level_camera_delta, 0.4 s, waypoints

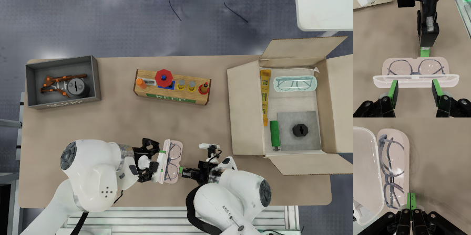R 10 887 -100, -63 77 11, 76 64 -13, 0. L -66 824 -60, 60 80 -9, -16 1 -99, 60. Camera 904, -1 99 11, 100 1 0

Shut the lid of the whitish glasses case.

R500499499500500500500 L528505494503499524499
